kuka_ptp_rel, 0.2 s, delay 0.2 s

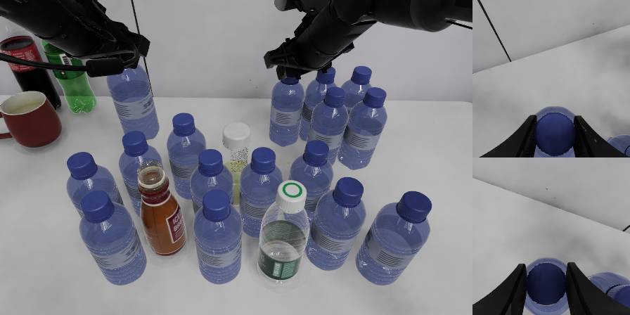R joints 22 125 -105 0 35 -3, 543 -106 160, 60 25 -76, 37 -93 0, 29. L joints -21 98 -81 1 33 0, 459 151 224, 65 -23 -72, -34 -94 -1, 29. Camera 34 -16 440, 72 0 -70, 1 -100 1

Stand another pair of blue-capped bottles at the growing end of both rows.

R: PTP_REL {A1 0.03, A2 0.36, A3 0.10, A4 -0.26, A5 0.18, A6 0.27}
R: GRIP(10.1)
L: PTP_REL {A1 -0.03, A2 0.19, A3 -0.11, A4 -0.01, A5 0.46, A6 -0.08}
L: GRIP(10.3)
